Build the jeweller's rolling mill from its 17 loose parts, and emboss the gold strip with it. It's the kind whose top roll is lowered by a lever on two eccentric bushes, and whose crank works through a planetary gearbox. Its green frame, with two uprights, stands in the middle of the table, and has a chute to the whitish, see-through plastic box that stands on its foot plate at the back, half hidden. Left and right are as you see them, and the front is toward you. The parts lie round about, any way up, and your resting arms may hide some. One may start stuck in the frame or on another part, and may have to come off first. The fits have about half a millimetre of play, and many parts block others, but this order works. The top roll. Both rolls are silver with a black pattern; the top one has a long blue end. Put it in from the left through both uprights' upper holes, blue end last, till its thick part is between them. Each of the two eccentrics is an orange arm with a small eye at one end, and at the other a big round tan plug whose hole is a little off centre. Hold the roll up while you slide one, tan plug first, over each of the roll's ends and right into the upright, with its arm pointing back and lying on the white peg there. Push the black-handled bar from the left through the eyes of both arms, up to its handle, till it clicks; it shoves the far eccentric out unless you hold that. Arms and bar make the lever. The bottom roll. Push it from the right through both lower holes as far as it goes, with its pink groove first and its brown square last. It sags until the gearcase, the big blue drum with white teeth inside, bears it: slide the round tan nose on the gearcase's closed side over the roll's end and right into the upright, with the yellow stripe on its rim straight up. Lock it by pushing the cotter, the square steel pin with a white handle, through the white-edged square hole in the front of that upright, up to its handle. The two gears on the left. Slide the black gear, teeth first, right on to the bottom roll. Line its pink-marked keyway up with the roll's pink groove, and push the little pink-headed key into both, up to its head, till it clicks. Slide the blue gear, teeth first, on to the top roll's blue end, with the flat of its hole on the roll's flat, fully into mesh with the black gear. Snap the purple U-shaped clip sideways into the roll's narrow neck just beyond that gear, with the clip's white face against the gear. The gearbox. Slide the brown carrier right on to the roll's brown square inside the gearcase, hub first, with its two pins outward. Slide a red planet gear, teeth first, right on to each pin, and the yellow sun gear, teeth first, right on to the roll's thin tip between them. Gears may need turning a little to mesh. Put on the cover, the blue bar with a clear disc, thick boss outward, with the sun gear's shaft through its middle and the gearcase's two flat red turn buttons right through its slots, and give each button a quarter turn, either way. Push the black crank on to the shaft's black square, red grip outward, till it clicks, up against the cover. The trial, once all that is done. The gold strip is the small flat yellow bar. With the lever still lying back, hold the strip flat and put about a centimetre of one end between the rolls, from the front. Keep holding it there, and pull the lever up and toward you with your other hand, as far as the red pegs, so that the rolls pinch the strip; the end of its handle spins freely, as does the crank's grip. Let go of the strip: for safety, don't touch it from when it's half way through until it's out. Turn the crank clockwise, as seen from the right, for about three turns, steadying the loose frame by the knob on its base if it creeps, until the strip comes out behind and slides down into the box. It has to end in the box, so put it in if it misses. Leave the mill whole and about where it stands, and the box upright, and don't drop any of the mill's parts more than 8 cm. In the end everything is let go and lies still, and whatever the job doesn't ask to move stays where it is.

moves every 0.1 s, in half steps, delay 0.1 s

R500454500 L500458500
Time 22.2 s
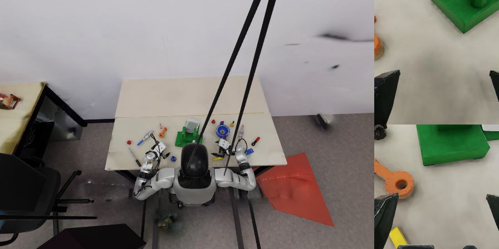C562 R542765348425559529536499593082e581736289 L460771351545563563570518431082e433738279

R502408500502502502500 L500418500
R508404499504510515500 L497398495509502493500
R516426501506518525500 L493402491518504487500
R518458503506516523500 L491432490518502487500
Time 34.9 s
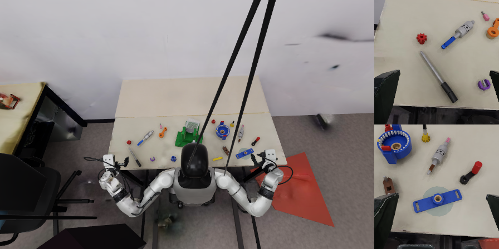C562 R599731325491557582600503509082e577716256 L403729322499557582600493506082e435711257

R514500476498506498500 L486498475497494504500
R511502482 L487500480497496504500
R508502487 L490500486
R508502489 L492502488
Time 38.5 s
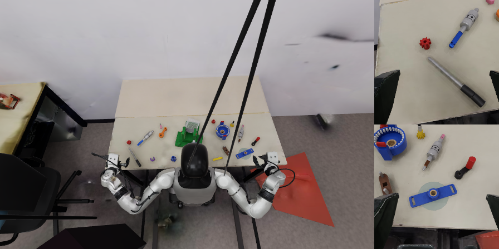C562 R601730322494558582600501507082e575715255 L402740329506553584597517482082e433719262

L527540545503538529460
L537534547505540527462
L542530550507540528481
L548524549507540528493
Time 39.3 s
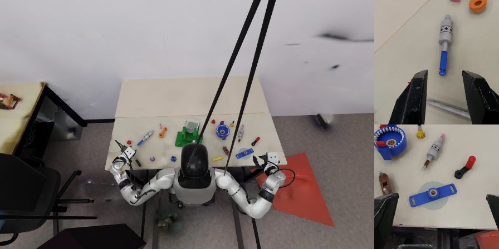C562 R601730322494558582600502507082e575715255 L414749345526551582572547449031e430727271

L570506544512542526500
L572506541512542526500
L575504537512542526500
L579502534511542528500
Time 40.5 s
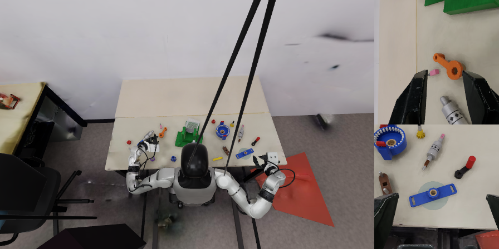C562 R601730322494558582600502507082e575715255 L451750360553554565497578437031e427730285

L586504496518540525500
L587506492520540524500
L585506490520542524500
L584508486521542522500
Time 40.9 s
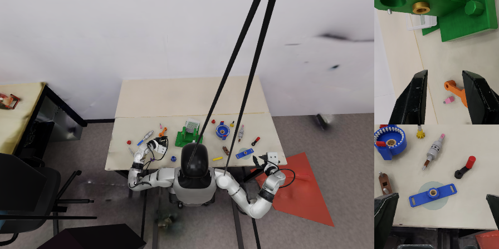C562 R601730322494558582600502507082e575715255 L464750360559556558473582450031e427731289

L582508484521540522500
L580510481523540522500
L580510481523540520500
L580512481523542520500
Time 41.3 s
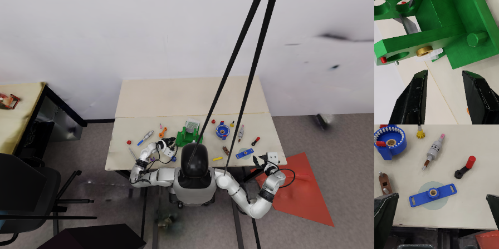C562 R601730322494558582600502507082e575715255 L479752358565557551450582471031e429733295

L581512479523542518500
L554508483516528513500
L548508482512526510500
L547506484514526511500
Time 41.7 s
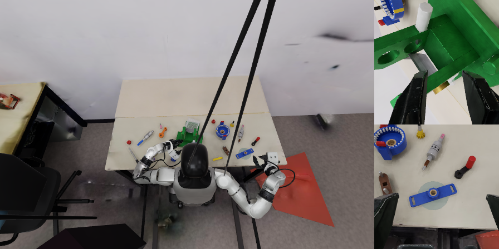C562 R601730322494558582600502507082e575715255 L488753356568558545440579488031e431735300

L554504483516528511500
L537506486511518508500
L531504487509516508500
L528502489507516505500e505498519
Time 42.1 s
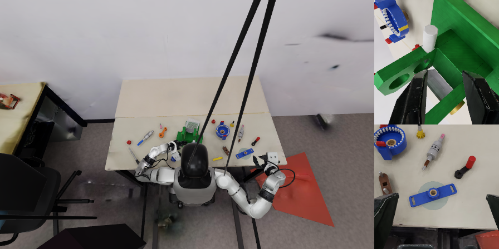C562 R601730322494558582600502507082e575715255 L494755354569559541435576501031e432737303

L530498489509516506500
L528500489507514505500
L526500490508514503500
L526498492508514503500
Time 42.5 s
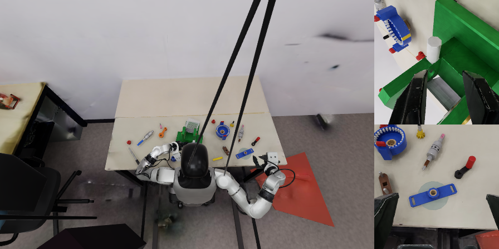C562 R601730322494558582600502507082e575715255 L497755353570560539433574508031e433737305

L526498490508514503500
L522498492506510503500
L515498494504508503500
L511496496504506501500
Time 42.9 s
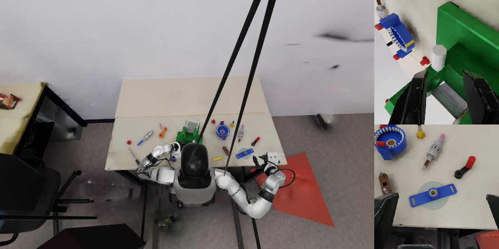C562 R601730322494558582600502507082e575715255 L500756353570560537432572513031e434738307

L511494496504506499500
L509496495
L509496495
L509494495
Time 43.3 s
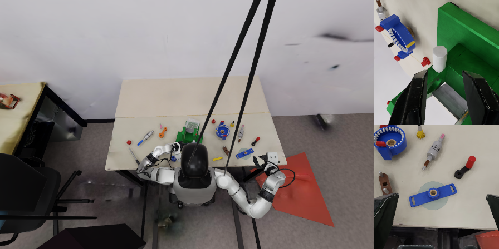C562 R601730322494558582600502507082e575715255 L500756352571560537432571514031e434738307

L509494497
L509494497
L509494497
L509494497
L509494497
L509496497
L507498497
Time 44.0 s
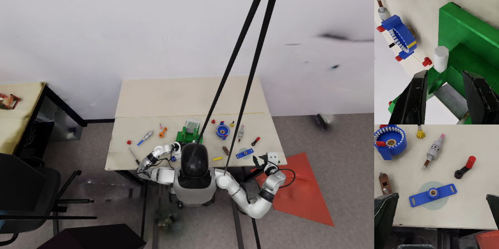C562 R601730322494558582600502507082e575715255 L501756352571560537432572515031e435738307

L505498497
L502498498
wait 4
L511506504
L521514510
L522520512498500502500
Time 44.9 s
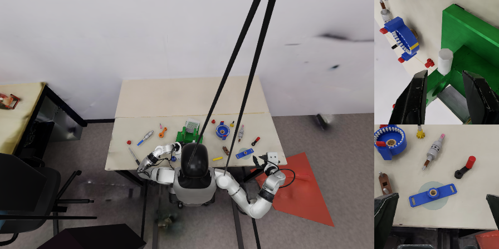C562 R601730322494558582600502507082e575715255 L503756353572559536433572517031e436739308

L510518510
L507516509
L507514509
L509514510
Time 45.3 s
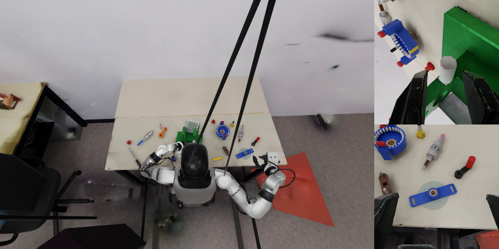C562 R601730322494558582600502507082e575715255 L505758354572560535432572516031e438740310

L509514508
L511512508
L510510510
L507508507500498500470
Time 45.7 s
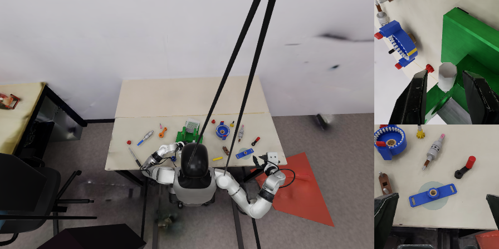C562 R601730322494558582600502507082e575715255 L507760355572560535432572516031e440741311

L501506504498498500470
L500502502498498500484
L502500502498500500486
L502500502498500500486
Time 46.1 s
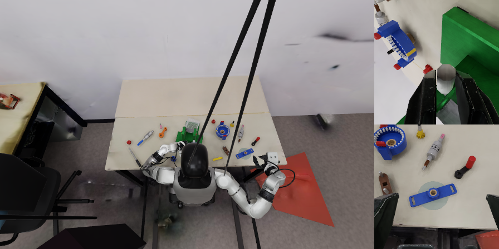C562 R601730322494558582600502507082e575715255 L507761355571560535432571516016e440742311

L502500502498500500486
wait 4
L501500496
L499500492500500500490
L498500486
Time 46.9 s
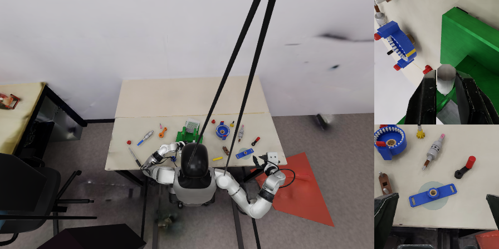C562 R601730322494558582600502507082e575715255 L507761355571561535432571515016e440742311

L497500481
L497500483
L497500483
L497500483
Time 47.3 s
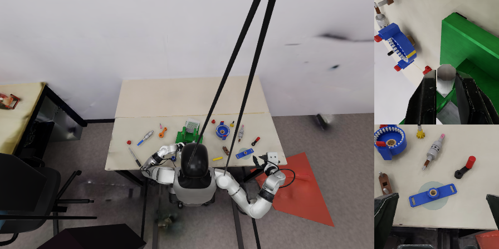C562 R601730322494558582600502507082e575715255 L507761353571561535431571516016e439742310

L498498486
L498500486
L499500484
L499498484
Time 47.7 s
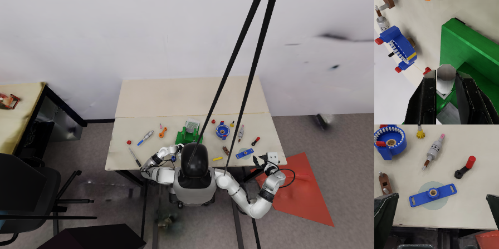C562 R601730322494558582600502507082e575715255 L506761351571561535431571515016e439742308

L499498484
L497498481
L498500486
L498498486
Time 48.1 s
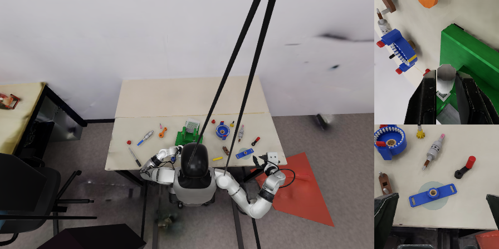C562 R601730322494558582600502507082e575715255 L506761348571561535431571516016e438742306

L499498484
L499498484
L499500484
L499500484
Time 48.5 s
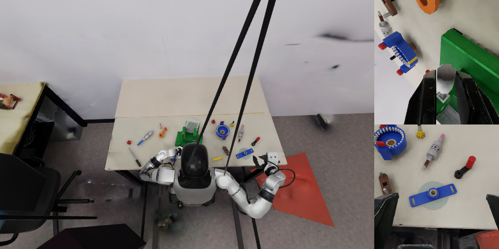C562 R601730322494558582600502507082e575715255 L506761346571561535431571516016e437742304

L499498484
L497498483
L497498481
L497500481
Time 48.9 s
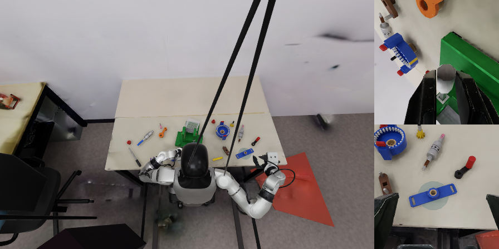C562 R601730322494558582600502507082e575715255 L505761344571561535431571515016e437742302

L499498484
L499498482
L499498484
L499498484
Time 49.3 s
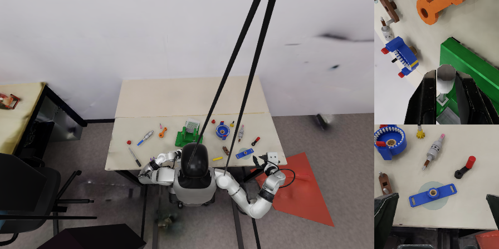C562 R601730322494558582600502507082e575715255 L505761341571561535431571515016e436742299

L499498482
L499498482e503508480
L499498482e505510481
L497500481
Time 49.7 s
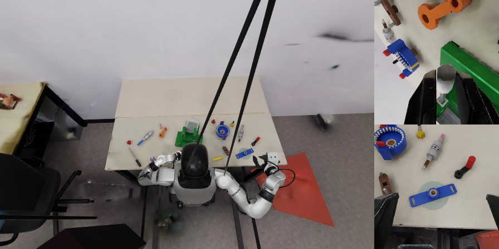C562 R601730322494558582600502507082e575715255 L504760339571561535432571516016e436743297

L497500483
L498500489
L499500494
L501502496
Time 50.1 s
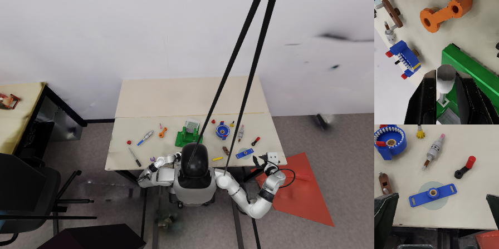C562 R601730322494558582600502507082e575715255 L504760337571560536432571516016e436743295

L501504496
L499504494
L499504494
L501504494
L501502496
L501502496
L501502494
L501502494
L501502494
L501502494
L501502496
L501502496
L501504496
L501502496
L501502496
hold
hold
L498502498
L498504498
L500502498
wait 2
L497502483
L495502469
L465500482503500509490
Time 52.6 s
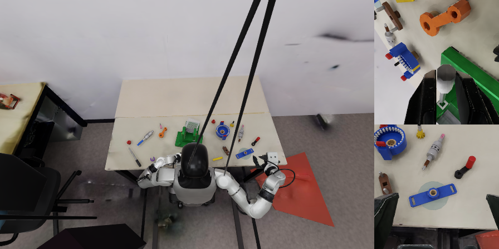C562 R601730322494558582600502507082e575715255 L504761335571561535432571515016e435742293

L438496506508498515490
L424498517509498520490
L425494522507498517490
L420496527507496519490e479458482
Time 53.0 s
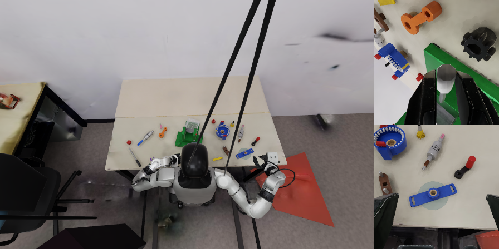C562 R601730322494558582600502507082e575715255 L492761335564567537424563517016e429734288

L420496527507496519490e485466483
L420496531506496521490
L417498535506496525490
L419496535506494525490
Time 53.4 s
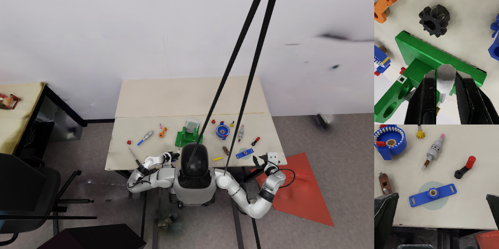C562 R601730322494558582600502507082e575715255 L480761339555573540417553518016e427728286

L418504529504492525490
L414508526504490527490
L412512526504490527490
L411518519502490527490
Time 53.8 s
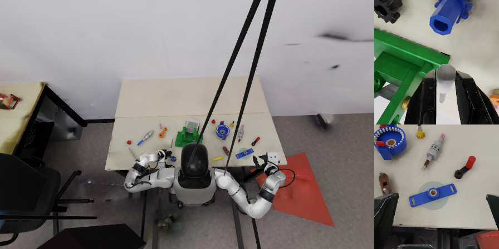C562 R601730322494558582600502507082e575715255 L467762342543580543410540516016e425724286

L408524515502488527490
L409526511500486526490
L411526513499484528490
L417526512497486528490
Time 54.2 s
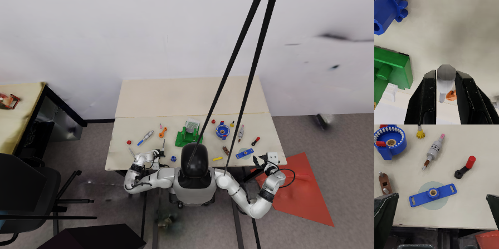C562 R601730322494558582600502507082e575715255 L451767344526586544403524510016e425723285

L425524512498488524490
L444518507497490518490
L452514508499492516490
L460512509499492516490
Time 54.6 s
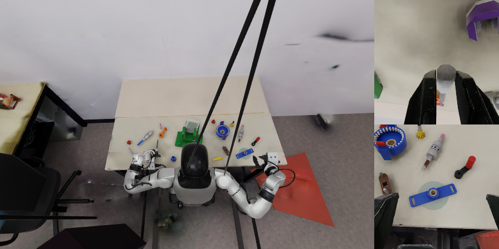C562 R601730322494558582600502507082e575715255 L443771345515589543401515505016e425724285

L460510511499492516490
L466508508498494514490
L468506509500494512490
L470506509500494510490
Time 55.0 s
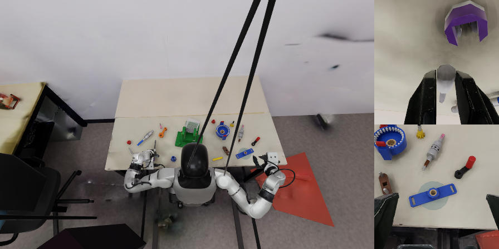C562 R601730322494558582600502507082e575715255 L439773345508590542400508502016e425724286

L470504509500494510490
L472504509500494510490
L474502508500496510490
L479498506501496508490
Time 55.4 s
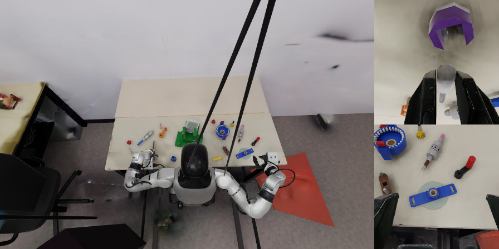C562 R601730322494558582600502507082e575715255 L436775346505591541400505501016e425724287

L483496505501496506490
L485494508
L486494508
L487494506
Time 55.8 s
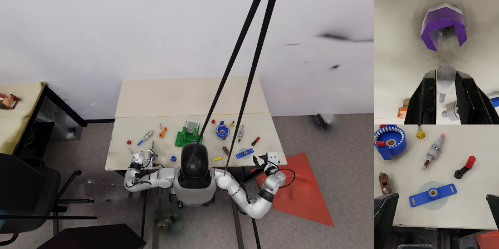C562 R601730322494558582600502507082e575715255 L435775346503591541400503500016e425724287

L487494506
L487494506
L487494506
L489494506
L489494506
L489494506
L489494506
L487494506
L487494506
L489494506
L489492506
L489494506
L489494506
L487494506
L489494506
L489494506
L489494506
L489494506
L489494506
L489494506
L491494505
L495496503
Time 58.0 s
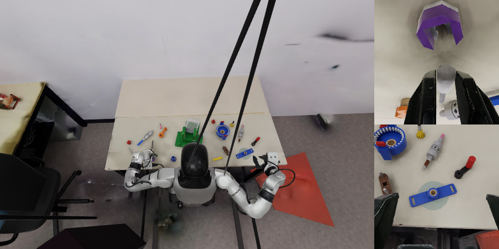C562 R601730322494558582600502507082e575715255 L434775346502591541400502499016e425724287

L495496503
L496498501
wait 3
L498504502
L498510500
L500516500
